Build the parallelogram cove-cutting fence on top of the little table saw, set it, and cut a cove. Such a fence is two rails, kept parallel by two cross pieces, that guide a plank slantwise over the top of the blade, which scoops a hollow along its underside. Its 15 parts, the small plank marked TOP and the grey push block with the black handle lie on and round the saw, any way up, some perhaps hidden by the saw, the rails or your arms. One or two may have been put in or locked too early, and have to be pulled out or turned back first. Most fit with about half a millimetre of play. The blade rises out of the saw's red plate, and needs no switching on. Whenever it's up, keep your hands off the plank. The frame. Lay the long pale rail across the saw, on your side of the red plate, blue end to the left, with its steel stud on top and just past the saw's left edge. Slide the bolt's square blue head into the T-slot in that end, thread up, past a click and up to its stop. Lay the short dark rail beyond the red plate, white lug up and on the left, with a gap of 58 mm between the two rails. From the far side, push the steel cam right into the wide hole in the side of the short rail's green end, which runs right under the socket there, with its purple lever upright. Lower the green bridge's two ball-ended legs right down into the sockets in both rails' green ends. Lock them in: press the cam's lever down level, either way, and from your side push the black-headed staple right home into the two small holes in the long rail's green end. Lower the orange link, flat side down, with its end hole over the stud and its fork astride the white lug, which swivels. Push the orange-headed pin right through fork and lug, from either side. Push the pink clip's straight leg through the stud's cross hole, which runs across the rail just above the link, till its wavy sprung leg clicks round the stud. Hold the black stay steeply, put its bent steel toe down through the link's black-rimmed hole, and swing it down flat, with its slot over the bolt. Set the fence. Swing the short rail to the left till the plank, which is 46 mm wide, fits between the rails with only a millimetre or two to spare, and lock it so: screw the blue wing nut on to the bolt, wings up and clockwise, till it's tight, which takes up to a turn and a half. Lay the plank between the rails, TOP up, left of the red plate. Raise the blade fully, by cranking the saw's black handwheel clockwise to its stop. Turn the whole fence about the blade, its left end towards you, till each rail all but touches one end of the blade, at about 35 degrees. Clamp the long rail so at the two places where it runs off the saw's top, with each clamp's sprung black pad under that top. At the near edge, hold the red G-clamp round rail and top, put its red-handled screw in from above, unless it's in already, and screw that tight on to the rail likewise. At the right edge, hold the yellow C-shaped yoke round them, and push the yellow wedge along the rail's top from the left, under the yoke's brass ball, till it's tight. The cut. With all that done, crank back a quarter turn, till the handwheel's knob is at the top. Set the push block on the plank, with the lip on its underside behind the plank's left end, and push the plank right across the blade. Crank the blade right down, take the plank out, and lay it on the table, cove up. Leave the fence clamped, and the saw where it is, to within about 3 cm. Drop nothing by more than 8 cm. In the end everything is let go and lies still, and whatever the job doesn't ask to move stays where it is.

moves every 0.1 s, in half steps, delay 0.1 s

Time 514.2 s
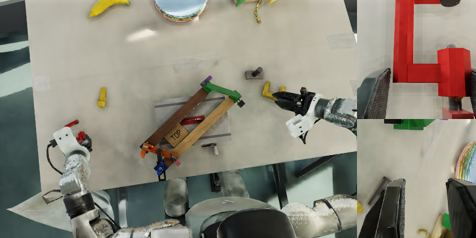C580 R570663297433565535452426547026e609627240 L423699270467580550587506548050e455651208

R460490461460520518500 L517476526493534531490
R462488462462520518500 L517476528495536532490
R462490462462520518500 L517474530497536532490
R464492462460520518500 L517474532497536532490
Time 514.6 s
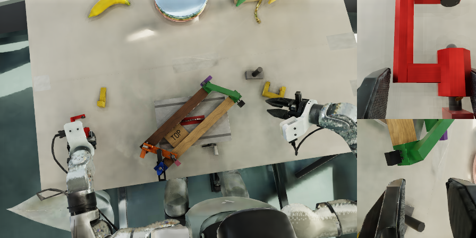C580 R563660291430565529467434568026e610625236 L426695274465577553593523529050e454648208

R464492462460520518500 L519472532497534532490
R464490462460520518500 L521472532497534532490
R464488462462518518500 L521472530499534532490
R464488462462518518500 L523470531499536532490
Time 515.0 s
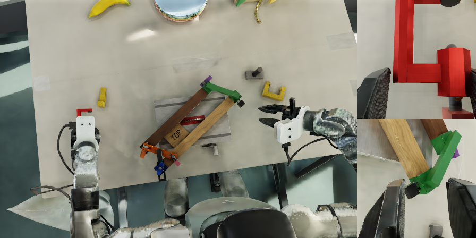C580 R557658285426563523482449584026e611623233 L430692278463573558591540508050e453645209

R464488462462520516500 L525468533501536532490
R464490462462520516500 L529466533503536532490
R466490464460520516500 L531466533503536532490
R466490464460520516500 L535462534505536533490
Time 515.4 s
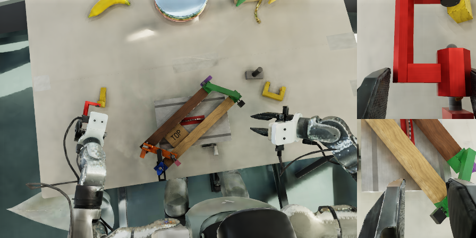C580 R551656278422560518497468595026e611622231 L434688283464567565583555488050e453643211

R466490464460520516500 L536462536505536533490
R466492462462520516500 L539462534507536533490
R466492462462520518500 L539460534507534533490
R451506473468516515500 L539462530507534531490
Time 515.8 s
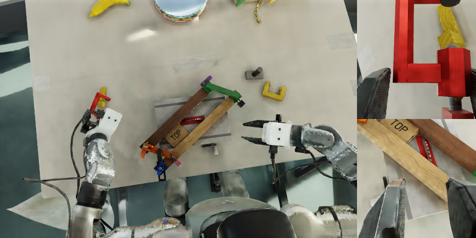C580 R545653272418556515511490599026e611622231 L441682288468560574567569473050e453640212

R433522483473512511500 L539462530507532531490
R445524492483508506500 L528472521508524523490
R476516497492506501500 L532468522510526523490
R498510502496504500500 L538464522509528527490
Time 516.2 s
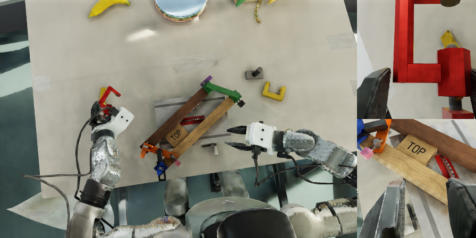C580 R535655269415552513517503598026e609623237 L448678293474554580550579464050e453639213

R502508500 L550456525511534529490
R502508500 L554456526513536532490
R502506500 L556458522515536532490
R502506502 L560456521515536530490
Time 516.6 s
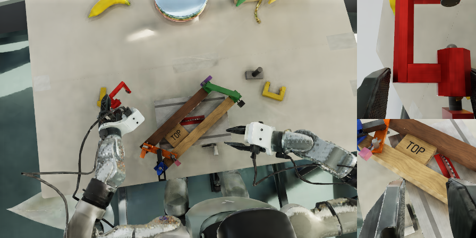C580 R535655269416552513518504598026e609623237 L456672296483546587530587460050e453637214

R500504502 L561456517515534530490
L561456517517534530490
L563458515517536530490
L563458513517536530490
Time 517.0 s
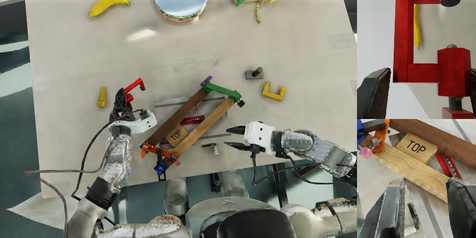C580 R535656269416552513518505598026e609623238 L467666299495537593507593463050e453636215

L564460507517536528490
L564462505519534528490
L564464501519534528490
L564462499519536528490
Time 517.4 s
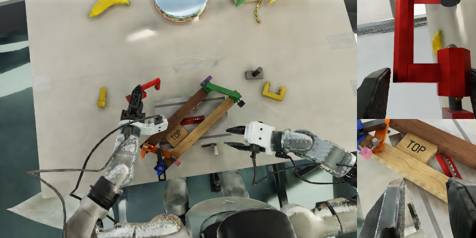C580 R535656269416552513518505598026e609623238 L478660300510529595484595473050e453636216

L565468495519536528490
L563468493519534528490
L565468491521534528490
L568470489521534526490
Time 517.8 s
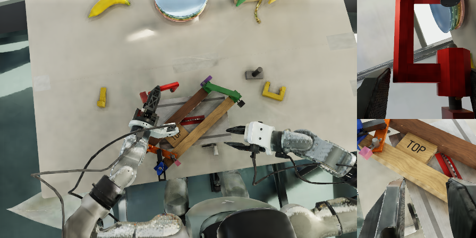C580 R535656269416552513518505598026e609623238 L489655299527523594465593488050e453635217

L566474487519534526490
L562476485519534526490e503492512
L558480482519534528490e503488510
L554486480517534528490
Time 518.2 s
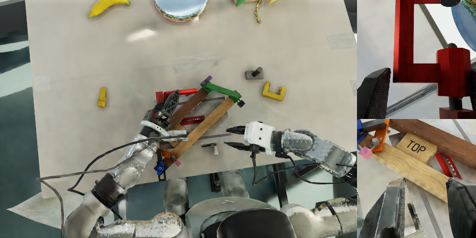C580 R535656269416552513518505598026e609623238 L501650297543518589450586507050e454635219

L551492477517534528490
L549492477517534528490
L545492477519532528490
L545494477519532528490
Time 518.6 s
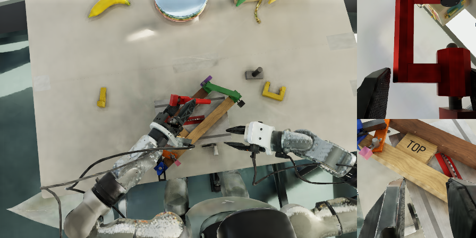C580 R535656269416552513518505598026e609623238 L510649292558519580439575526050e454634221

L543498476517532528490
L543498474517534528490
L535502476515532528490
L529504477515532530490
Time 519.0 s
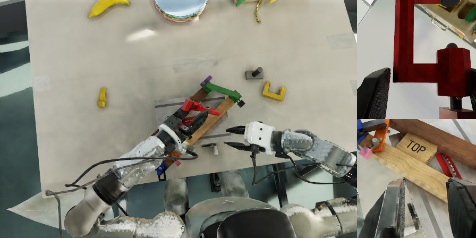C580 R535656269416552513518505598026e609623238 L518649287569522569435560546050e454633223

L524508478513530532490
L520510480513530532490
L512514479509528531490
L508516481509528533490
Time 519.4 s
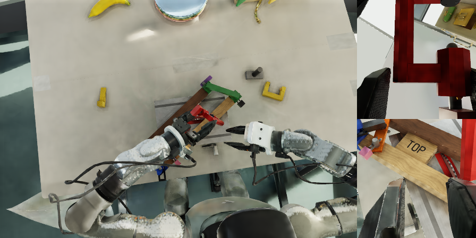C580 R535656269416552513518505598026e609623238 L523650282577531556436544563050e455632225

L503510490506518523490
L501510492504516519490
L499510494504514519490
L501508492506516521490
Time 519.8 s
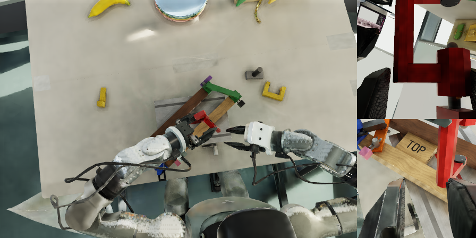C580 R535656269416552513518505598026e609623238 L523653279578542547439532573050e456631227

L501508492506516521490
L501508492504516521490
L501510492504516521490
L500508496502510514490
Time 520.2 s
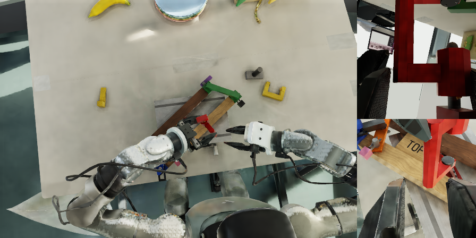C580 R535656269416552513518505598026e609623238 L524655277576551540444521580050e456630229

L500502502501504506490
L500496504
L501494506
L501494506
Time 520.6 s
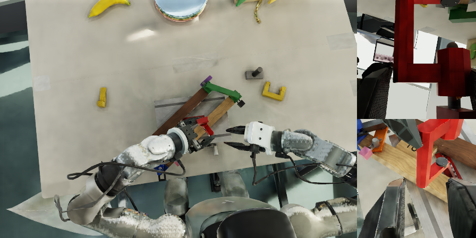C580 R535656269416552513518505598026e609623238 L523656276575554538446519582050e457630230

L501494506
L502494504
L502494504
L502496502
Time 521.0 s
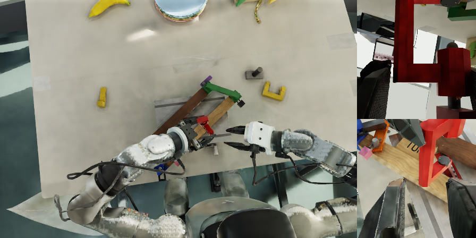C580 R535656269416552513518505598026e609623238 L523656276575554538445518582050e457630230

hold
hold
hold
R490506503
R479512508500498498500
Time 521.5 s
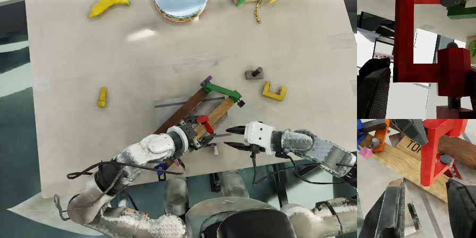C580 R535656269416552513518505598026e609623238 L523655277575554538445518582050e457630230

R473516511
R476514514
R485512510502502496500
R489510509
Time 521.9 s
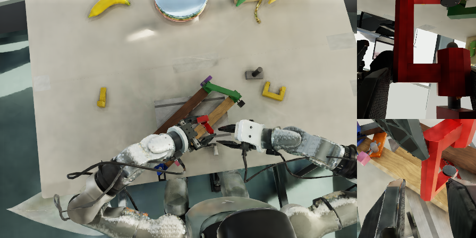C580 R530658270416553511516505599026e607624244 L524655277575554538445518582050e457630230

R489510507
R487508505
R487508505
R487508505
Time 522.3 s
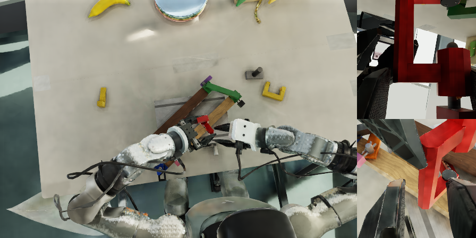C580 R527660271416554512517505598026e605625247 L524655277575554538445518582050e457630230

R490506503
R496502504
hold
hold
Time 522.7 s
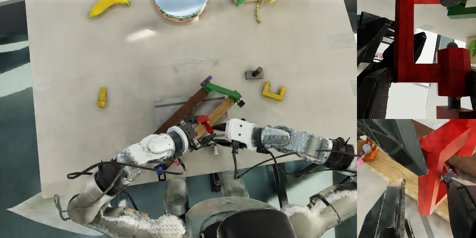C580 R526662272417554512517505598026e604626249 L524655277575554538445518582050e457630230

hold
hold
R498498500502498500473
R498498500502498500473
R500498500500500500487
